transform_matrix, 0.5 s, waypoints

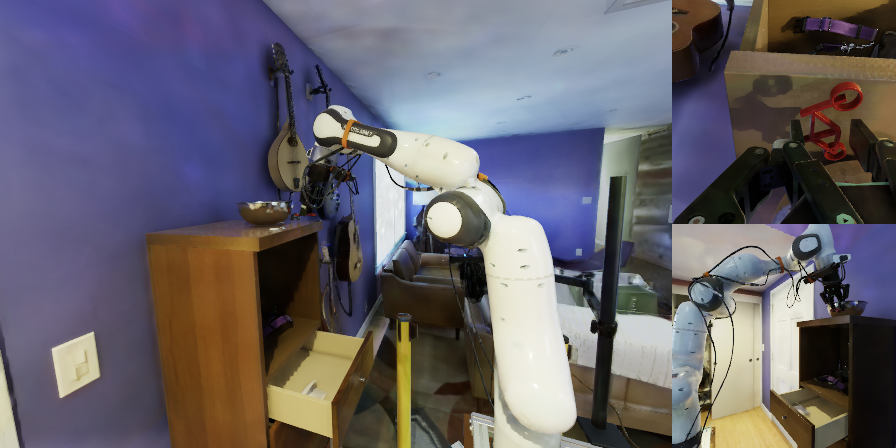R 603 -178 640, 40 5 -91, -13 99 -1, 38. Camera 121 604 702, 43 -90 -12, -90 -42 -4
matrix: -0.907 -0.125 0.403 0.603 -0.117 0.992 0.046 -0.178 -0.405 -0.006 -0.914 0.640; gripper: 0.038

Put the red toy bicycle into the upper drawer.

matrix: -0.910 -0.104 0.402 0.531 -0.094 0.995 0.045 -0.175 -0.404 0.003 -0.915 0.633; gripper: 0.000
